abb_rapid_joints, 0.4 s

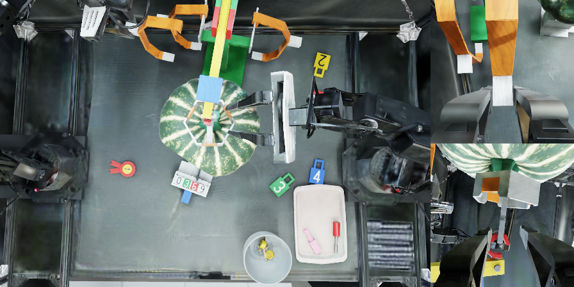R joints -18 -19 20 25 34 141, 89 -35 336, 4 84 -54, -99 -5 -14, 35. L joints 64 6 1 -28 76 81, 327 200 209, -11 -47 -88, -97 23 0, 21. Camera 0 -2 853, 9 0 -100, 1 -100 0
T_ROB_R: MoveAbsJ [-18.5,-18.6,19.7,24.6,33.7,140.9], vmax, fine, tool0;
T_ROB_R: g_MoveTo 34.9;
T_ROB_L: MoveAbsJ [64.0,6.1,1.3,-28.4,76.4,81.4], vmax, fine, tool0;
T_ROB_L: g_MoveTo 21.0;

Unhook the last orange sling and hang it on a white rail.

T_ROB_R: MoveAbsJ [-18.8,-19.3,18.9,25.0,33.3,141.2], vmax, fine, tool0;
T_ROB_R: g_MoveTo 36.2;
T_ROB_L: MoveAbsJ [62.6,12.7,2.1,-32.7,67.8,82.3], vmax, fine, tool0;
T_ROB_L: g_MoveTo 9.5;
